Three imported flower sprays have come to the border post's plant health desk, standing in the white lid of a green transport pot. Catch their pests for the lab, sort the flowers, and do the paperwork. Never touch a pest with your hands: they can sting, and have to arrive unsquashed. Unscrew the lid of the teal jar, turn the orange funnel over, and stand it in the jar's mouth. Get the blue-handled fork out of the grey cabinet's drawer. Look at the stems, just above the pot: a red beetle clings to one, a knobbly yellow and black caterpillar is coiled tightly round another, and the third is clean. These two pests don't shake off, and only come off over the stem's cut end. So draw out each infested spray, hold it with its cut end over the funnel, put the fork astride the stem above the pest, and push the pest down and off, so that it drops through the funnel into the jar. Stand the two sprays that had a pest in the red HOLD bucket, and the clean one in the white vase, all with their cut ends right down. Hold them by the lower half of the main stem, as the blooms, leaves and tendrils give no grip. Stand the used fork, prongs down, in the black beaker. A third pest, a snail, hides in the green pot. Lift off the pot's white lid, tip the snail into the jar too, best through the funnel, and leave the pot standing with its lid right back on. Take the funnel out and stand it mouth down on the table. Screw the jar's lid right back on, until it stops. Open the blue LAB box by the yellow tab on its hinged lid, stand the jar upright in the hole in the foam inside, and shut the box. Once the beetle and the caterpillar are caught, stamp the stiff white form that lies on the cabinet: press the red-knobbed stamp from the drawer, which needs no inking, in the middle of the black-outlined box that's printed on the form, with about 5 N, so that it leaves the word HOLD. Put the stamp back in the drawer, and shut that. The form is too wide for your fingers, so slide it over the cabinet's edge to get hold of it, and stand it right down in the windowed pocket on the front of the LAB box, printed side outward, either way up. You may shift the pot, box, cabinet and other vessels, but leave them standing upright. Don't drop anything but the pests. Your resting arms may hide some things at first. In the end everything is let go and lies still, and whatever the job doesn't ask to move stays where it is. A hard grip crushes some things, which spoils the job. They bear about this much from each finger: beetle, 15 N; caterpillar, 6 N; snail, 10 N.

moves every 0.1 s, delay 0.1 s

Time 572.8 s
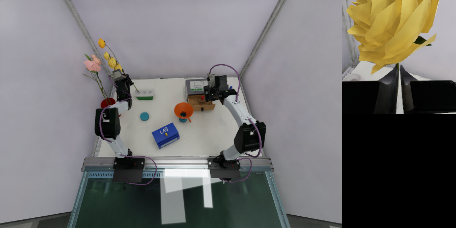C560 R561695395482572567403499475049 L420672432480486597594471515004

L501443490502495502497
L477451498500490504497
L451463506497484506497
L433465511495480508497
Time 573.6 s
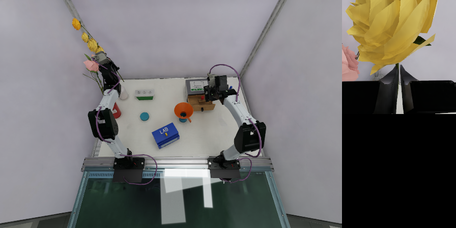C560 R561695395482572567403499475049 L398645437461484590591479536004

L465494509491492506497
L480512502494493504497
L495526495497493503497
L504525493498495502497
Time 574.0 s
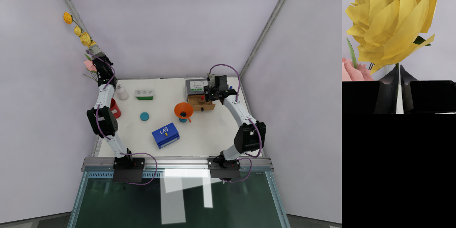C560 R561695395482572567403499475049 L389642439454486588589485544004

L504515494500496502497
L502492494504497502497
L499483494506497502497
L498491492502498502497
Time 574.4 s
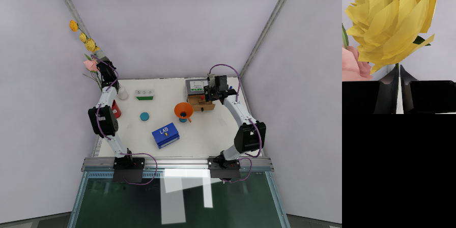C560 R561695395482572567403499475049 L390650439452490587588487546004

L498498491498499502497
L498498491
L499498491
L500497491
